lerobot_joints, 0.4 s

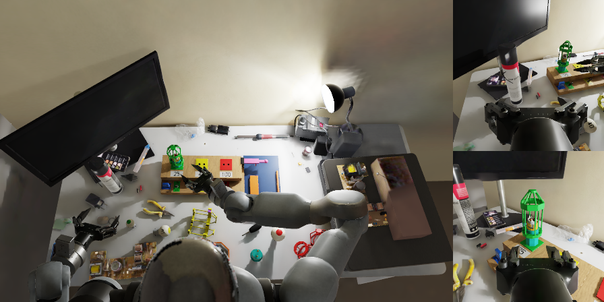R joints -10 55 -75 101 66 4 29, 497 77 97, 66 63 -42, 69 -73 0, 57. L joints 128 -72 -74 -137 -27 30 30, 308 342 193, 81 -20 -56, -26 -97 -3, 102. Camera -20 -39 1305, 44 -3 -90, -2 -100 2
{"right_j1.pos": -10.0, "right_j2.pos": 54.8, "right_j3.pos": -75.4, "right_j4.pos": 100.7, "right_j5.pos": 65.9, "right_j6.pos": 3.5, "right_j7.pos": 29.3, "right_grip.pos": 56, "left_j1.pos": 128.0, "left_j2.pos": -72.2, "left_j3.pos": -74.3, "left_j4.pos": -136.7, "left_j5.pos": -27.3, "left_j6.pos": 29.8, "left_j7.pos": 30.3, "left_grip.pos": 100}

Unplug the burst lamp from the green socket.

{"right_j1.pos": -10.2, "right_j2.pos": 60.6, "right_j3.pos": -74.2, "right_j4.pos": 93.1, "right_j5.pos": 67.5, "right_j6.pos": 3.4, "right_j7.pos": 27.2, "right_grip.pos": 58, "left_j1.pos": 128.0, "left_j2.pos": -72.2, "left_j3.pos": -74.3, "left_j4.pos": -136.7, "left_j5.pos": -27.3, "left_j6.pos": 29.8, "left_j7.pos": 30.3, "left_grip.pos": 100}
